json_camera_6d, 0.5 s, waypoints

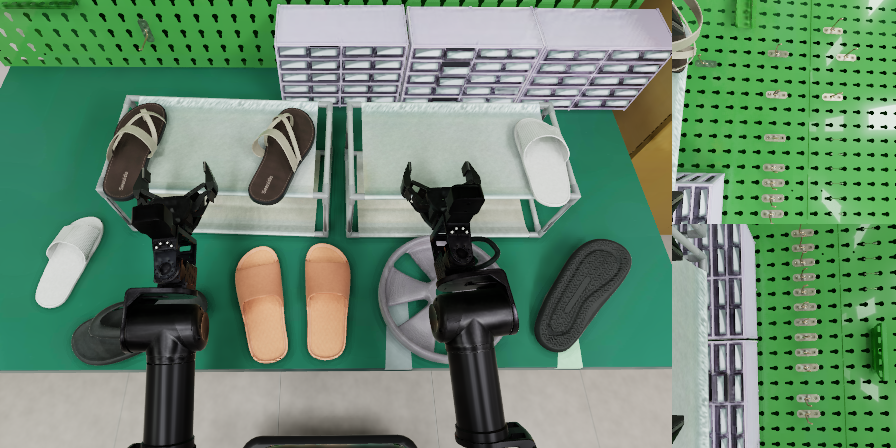R 192 -126 847, -2 -90 44, 100 -1 4, 104. L -297 -117 815, -12 -95 30, 99 -11 3, 104. Camera 969, 1 -46 -89
{"right": {"position": [0.192, -0.126, 0.847], "rotation": [0.033, -0.438, -0.898, 0.999, -0.006, 0.040], "gripper": 0.104}, "left": {"position": [-0.297, -0.117, 0.815], "rotation": [-0.004, -0.298, -0.955, 0.993, -0.112, 0.031], "gripper": 0.104}}

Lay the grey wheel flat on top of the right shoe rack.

{"right": {"position": [0.157, -0.059, 0.867], "rotation": [0.198, -0.549, -0.812, 0.963, 0.262, 0.058], "gripper": 0.046}, "left": {"position": [-0.297, -0.117, 0.815], "rotation": [-0.004, -0.298, -0.955, 0.993, -0.112, 0.031], "gripper": 0.104}}
